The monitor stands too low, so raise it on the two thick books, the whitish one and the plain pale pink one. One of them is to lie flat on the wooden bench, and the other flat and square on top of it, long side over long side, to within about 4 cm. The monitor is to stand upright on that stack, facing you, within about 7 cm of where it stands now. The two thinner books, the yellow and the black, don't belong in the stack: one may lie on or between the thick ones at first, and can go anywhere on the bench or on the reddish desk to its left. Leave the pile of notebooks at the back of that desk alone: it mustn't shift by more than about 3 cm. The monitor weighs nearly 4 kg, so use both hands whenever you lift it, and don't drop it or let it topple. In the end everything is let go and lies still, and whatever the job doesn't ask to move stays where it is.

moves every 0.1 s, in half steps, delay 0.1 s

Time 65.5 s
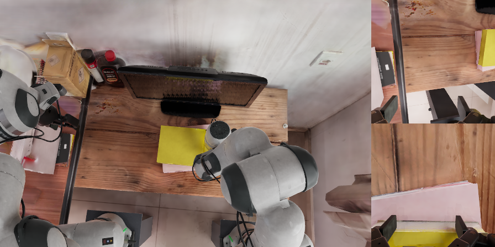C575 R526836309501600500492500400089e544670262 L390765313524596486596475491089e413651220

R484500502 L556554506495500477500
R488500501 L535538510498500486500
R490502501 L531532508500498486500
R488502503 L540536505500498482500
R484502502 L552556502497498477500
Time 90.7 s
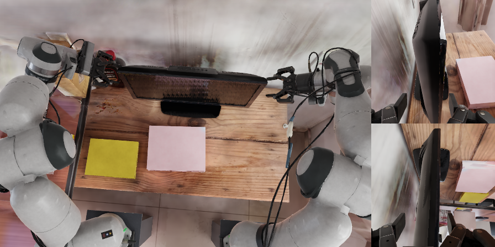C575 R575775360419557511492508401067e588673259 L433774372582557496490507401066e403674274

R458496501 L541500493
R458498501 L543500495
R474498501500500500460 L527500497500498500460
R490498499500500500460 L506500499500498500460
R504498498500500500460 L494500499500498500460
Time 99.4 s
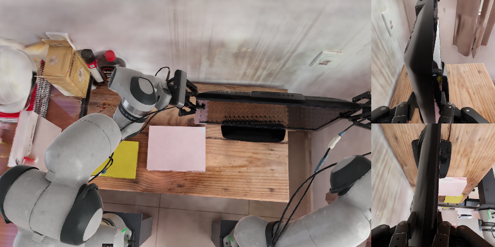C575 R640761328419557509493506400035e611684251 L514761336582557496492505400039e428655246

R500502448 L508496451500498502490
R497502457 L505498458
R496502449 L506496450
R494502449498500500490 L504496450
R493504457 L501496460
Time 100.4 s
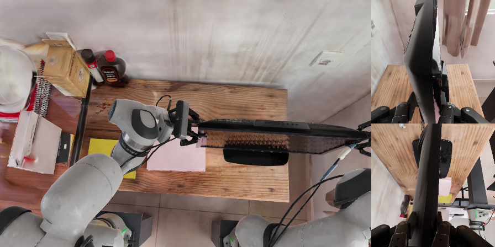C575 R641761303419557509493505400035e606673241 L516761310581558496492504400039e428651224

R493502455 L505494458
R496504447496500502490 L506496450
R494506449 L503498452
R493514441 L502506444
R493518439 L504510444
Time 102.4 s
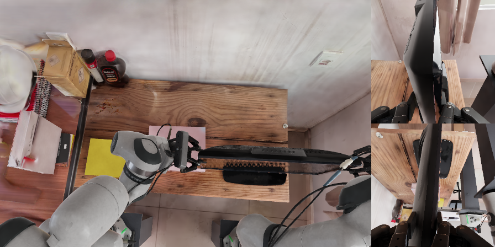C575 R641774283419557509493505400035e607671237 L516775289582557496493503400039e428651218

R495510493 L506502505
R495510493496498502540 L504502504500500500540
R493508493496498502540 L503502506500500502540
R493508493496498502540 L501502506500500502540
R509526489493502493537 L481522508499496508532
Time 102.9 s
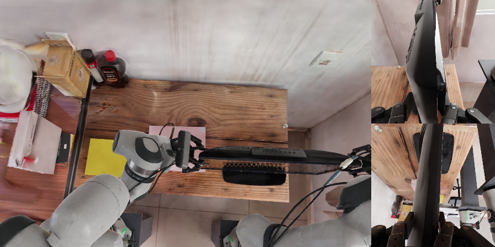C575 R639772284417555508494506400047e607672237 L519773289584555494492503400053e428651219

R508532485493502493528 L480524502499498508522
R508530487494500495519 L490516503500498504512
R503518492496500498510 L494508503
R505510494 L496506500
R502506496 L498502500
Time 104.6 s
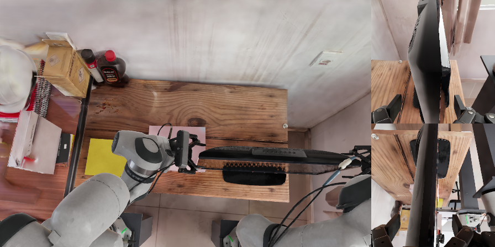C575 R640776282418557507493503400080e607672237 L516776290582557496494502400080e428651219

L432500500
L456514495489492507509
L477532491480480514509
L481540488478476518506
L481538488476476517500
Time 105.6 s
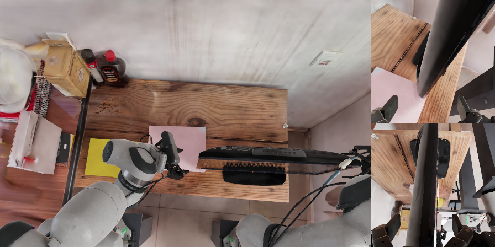C575 R640776282418557507493503400080e607672237 L498790287567575501530475408089e428651217

L483542490480478520500
L483542492482478520500
L483540494484476520500
L483540490486476520500
L485542490486476520500
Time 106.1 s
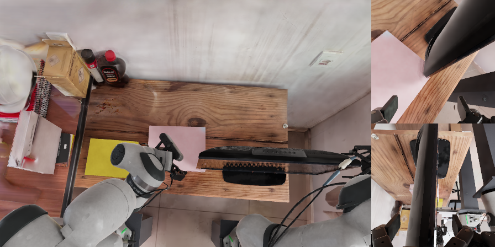C575 R640776282418557507493503400080e607672237 L492801284552585501555468423089e431651224

L487542492486476520500
L487544494488476521500
L487542494490476521500
L487542492490476521500
L487542492490474519500
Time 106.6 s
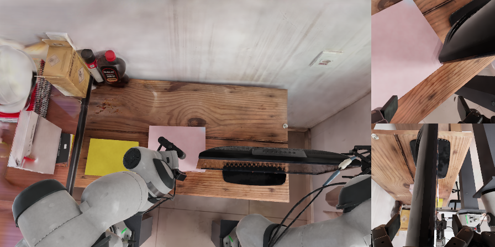C575 R640776282418557507493503400080e607672237 L487812282535594501577472442089e436654235

L487542492492474519500
L489544495494474519500
L491544495494474519500
L489544495494472517500
L487544494496472518500
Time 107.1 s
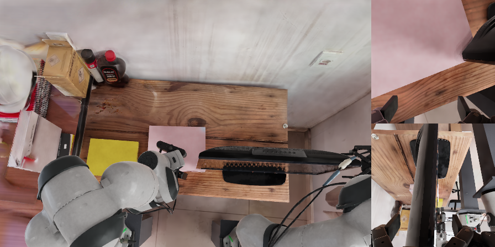C575 R640776282418557507493503400080e607672237 L483823280518598501592484465089e443659247

L489540495496476516500
L493534495496480514500
L494528499497482510500
L496516500497490506500
L498516500500492504500
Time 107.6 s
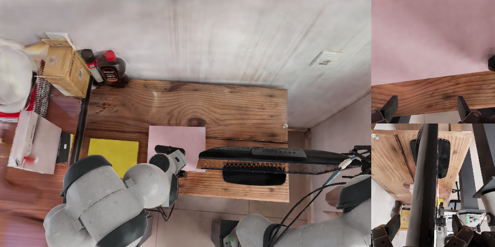C575 R640776282418557507493503400080e607672237 L480831279506600501599494485089e454664247

L498514500500492504500
L496518496497492506500
L498518498497490506500
L498516500497490506500
L496518500499492506500
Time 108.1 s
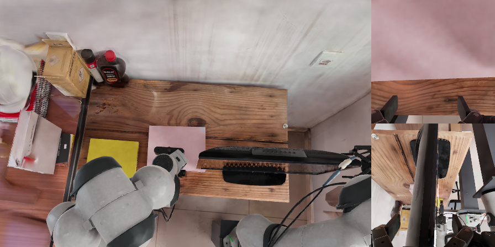C575 R640776282418557507493503400080e607672237 L479834279502600500600498494089e458666247

L500512498
L502504498
hold
hold
hold
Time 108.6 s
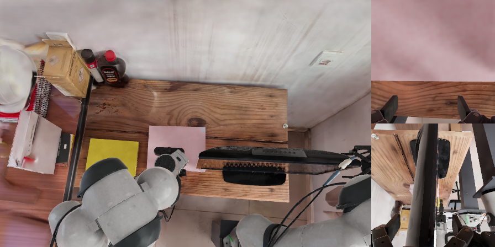C575 R640776282418557507493503400080e607672237 L479836279500600500600500496089e461667246

hold
hold
hold
L500528500498500498500
L500556500
L499576506500498498500
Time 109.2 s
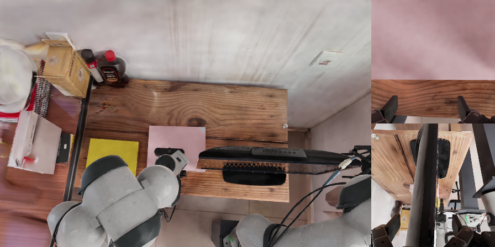C575 R640776282418557507493503400080e607672237 L479838278500600499600500496089e461669250

L504574504500500496500
L507538511
L501510526
L507490525500500496500
L511490513e494490495
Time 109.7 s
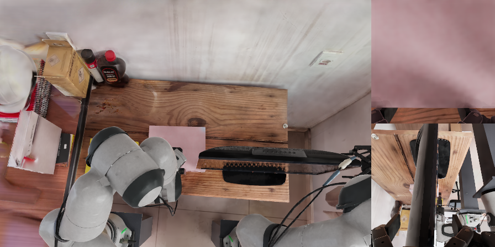C575 R640776282418557507493503400080e607672237 L479850281503600499600497496089e460682270

L504494519
L503492523502500498500
L507490527
L507490527502500496500
L507492529e487494505
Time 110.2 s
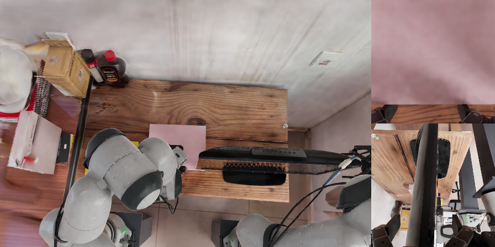C575 R640776282418557507493503400080e607672237 L480848284504600499600496497089e459680268

L507492529502500496500
L507492527502500496500
L507492525
L507494527500500496500
L509496529
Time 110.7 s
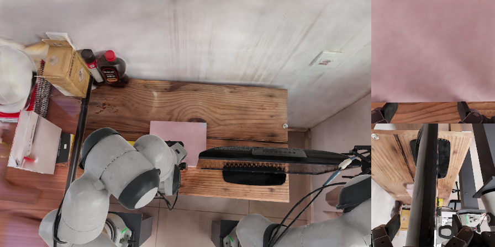C575 R640776282418557507493503400080e607672237 L481847287506600498600494496089e457679269

L507496529502500496500
L507498529504500496500
L507498527502500496500
L507500529
L509500529502500496500
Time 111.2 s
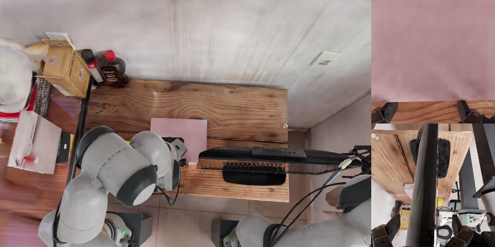C575 R640776282418557507493503400080e607672237 L482847291509600498600491496089e455679270

L507500529
L507500529
L507500531
L507500529
L507500527
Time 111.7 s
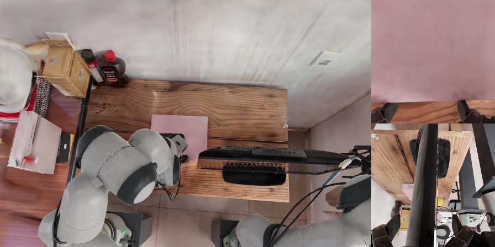C575 R640776282418557507493503400080e607672237 L484847295510600498599490496089e455679270

L507500527
L507498531
L507498531
L507500529
L507500527502500498500
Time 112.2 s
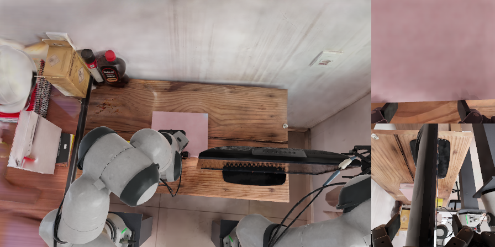C575 R640776282418557507493503400080e607672237 L485847299510600498599490496089e456679270

L507500527
L507500529
L507500531
L507500529
L507500527
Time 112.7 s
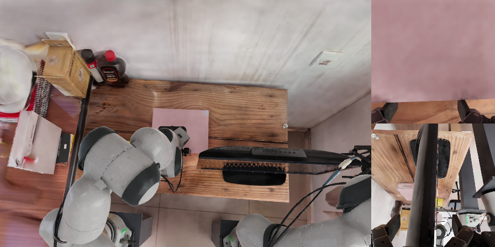C575 R640776282418557507493503400080e607672237 L486847303510599498599490496089e457680270

L507500527
L507500529
L507500529
L507502529
L507502529
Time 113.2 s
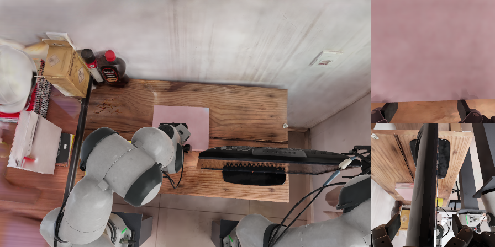C575 R640776282418557507493503400080e607672237 L487847307510599498599490496089e458680269

L507500529
L507500529
L507500529
L507500527
L507500529502502498500
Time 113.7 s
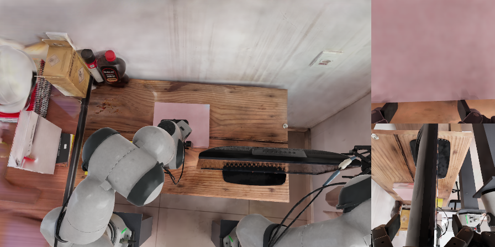C575 R640776282418557507493503400080e607672237 L488847311510599498599490496089e459681269

L507500529
L507500529e512508499
L507500529e515508496
L507500527
L507502527
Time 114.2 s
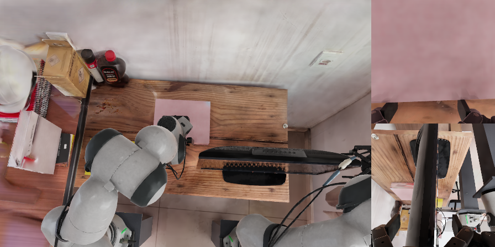C575 R640776282418557507493503400080e607672237 L489847315511599498599489495089e460682269

L505500529
L507500531
L507500531
L507500531
L507500531
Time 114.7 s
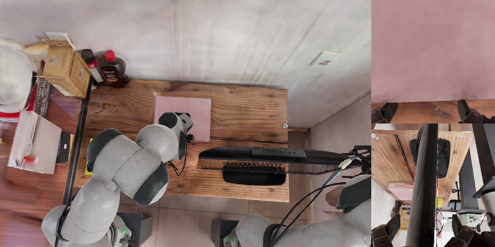C575 R640776282418557507493503400080e607672237 L490847318511599498599489495089e461683269

L500500500500500500500
L500500500
hold
hold
hold
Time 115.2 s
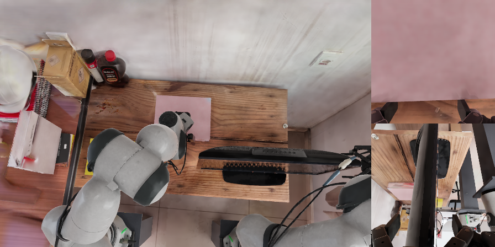C575 R640776282418557507493503400080e607672237 L490847319511599497599489495089e461683270

hold
L502498504
L501496510
L503494512
L502494516
L504492521
L505490527
L505488529
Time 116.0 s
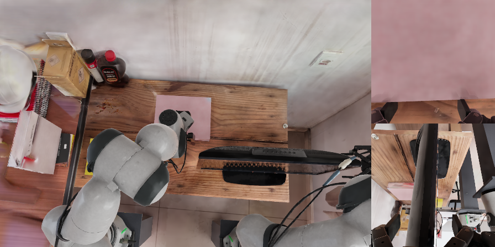C575 R640776282418557507493503400080e607672237 L490846320511599496599489495089e461683269

L505490527
L505492525
L505494525
L505496527
L505498529
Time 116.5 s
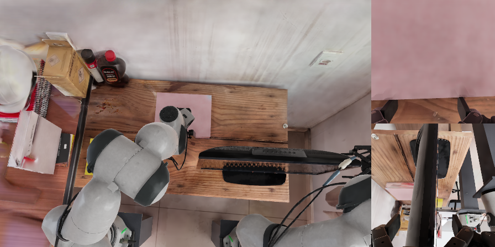C575 R640776282418557507493503400080e607672237 L491845323511599496599489495089e461683269

L505500529
L505500529
L503498528
L503500528
L503500528
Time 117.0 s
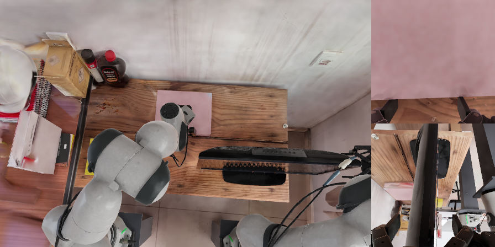C575 R640776282418557507493503400080e607672237 L492845326511599496599489495089e462684270

L503500528
L503500528
L505500529
L503500528
L503500528
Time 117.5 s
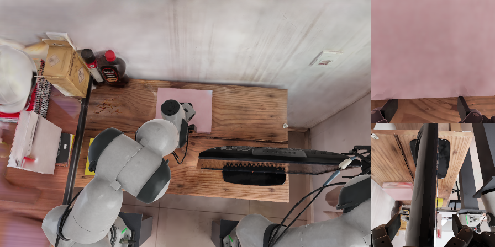C575 R640776282418557507493503400080e607672237 L492845329511599496599489495089e462685270

L503500528
L503500528
L503500528
L503500528
L503500527
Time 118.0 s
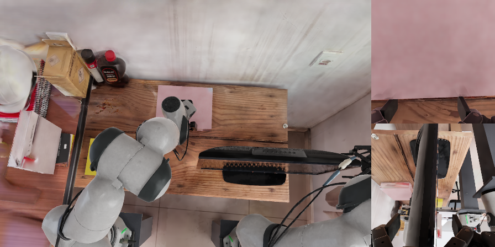C575 R640776282418557507493503400080e607672237 L493845332511599496599489495089e462686271

L503500527
L501500522
L500500518
L500500514
L500500514
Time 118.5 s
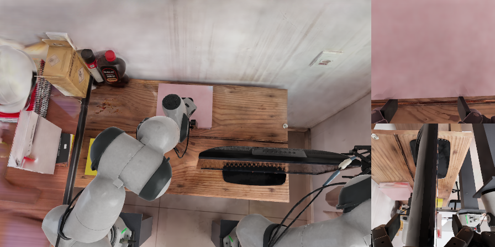C575 R640776282418557507493503400080e607672237 L493844334511599496599489495089e462686271

L500500514
L500500514
L500500514
L500500514
L500500514
L500500514
L500500514
L500500514
L500500514
L496492496
L493484477
L461450471
L434420474498500500500
L415404488496502500500
L417410487494504499500
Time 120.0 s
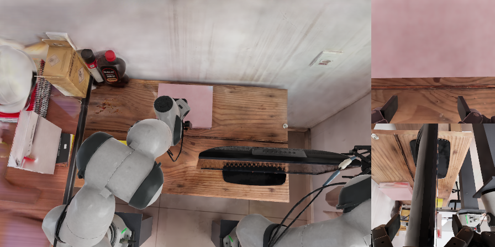C575 R640776282418557507493503400080e607672237 L484833330511599497599488495089e456676265

L421420487
L419420487496502500500
L417416489
L417416490
L417418489498502502500
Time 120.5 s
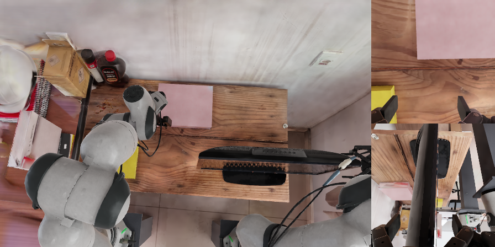C575 R640776282418557507493503400080e607672237 L463811328512599494599487493089e438660252

L419418489
L415418490
L415418490498502504500
L415422488
L415422490
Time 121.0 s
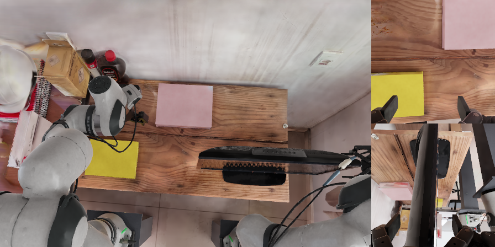C575 R640776282418557507493503400080e607672237 L441789326511599493599488492089e419652236

L411426488
L409426486
L407430485500500502500
L405432483
L419448483500500504500
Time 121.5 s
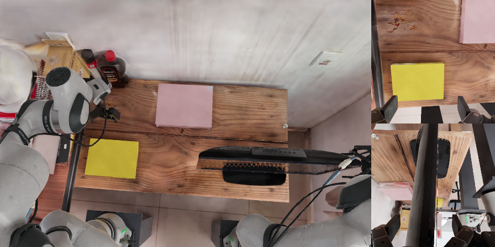C575 R640776282418557507493503400080e607672237 L418770323511599493599489492089e407651219

L433460484
L443468487
L457476493
L453476489502500502500
L447478486
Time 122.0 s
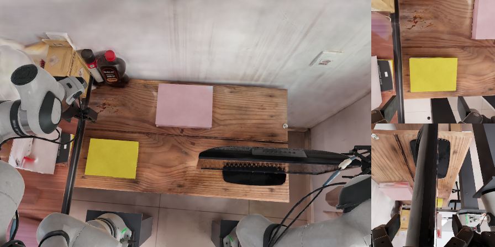C575 R640776282418557507493503400080e607672237 L402760319509599493599490492089e403652210

L432472480
L451478486
L455484487502500502500
L447488484
L426482477e502504478
